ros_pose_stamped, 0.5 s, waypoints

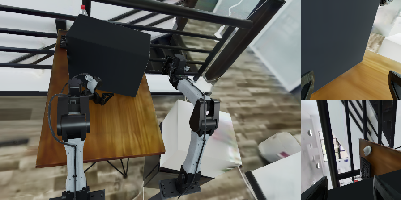R 638 -244 241, 95 -13 -29, -29 6 -96, 60. L 509 105 115, 48 -87 -11, -86 -49 16, 97. Camera -114 206 846, 57 -35 -75, -20 -94 28
right_pose: {position: {x: 0.6382, y: -0.2440, z: 0.2411}, orientation: {x: -0.521, y: 0.612, z: -0.443, w: 0.396}}
right_gripper: {position: 0.0596}
left_pose: {position: {x: 0.5093, y: 0.1054, z: 0.1148}, orientation: {x: 0.669, y: -0.327, z: 0.546, w: 0.384}}
left_gripper: {position: 0.0973}

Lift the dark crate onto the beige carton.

right_pose: {position: {x: 0.6505, y: -0.2025, z: 0.2436}, orientation: {x: -0.517, y: 0.601, z: -0.448, w: 0.414}}
left_pose: {position: {x: 0.5462, y: 0.2829, z: 0.0948}, orientation: {x: 0.688, y: -0.212, z: 0.575, w: 0.389}}
left_gripper: {position: 0.0982}
